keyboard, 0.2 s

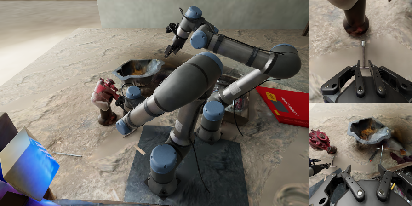R 94 483 1096, -35 88 31, 68 1 74, 88. L -183 818 832, -24 94 24, 71 0 71, 31. Camera 892, -1 62 79, 100 1 0

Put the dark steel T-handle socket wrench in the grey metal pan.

L> a7 f23 w9
